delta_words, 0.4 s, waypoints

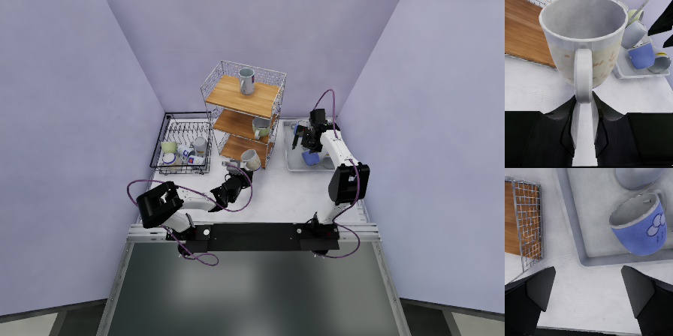R 253 789 575, -9 88 47, 96 20 -19, 91. L -19 809 442, 38 17 91, 86 -43 -28, 13. Camera 956, -1 87 50, 100 1 0

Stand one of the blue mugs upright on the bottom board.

R right 25 down 35 near 10 tipnear 12 ccw 5 tipright 19 L down 30 away 60 tipaway 6 cw 1 tipleft 12 close 13
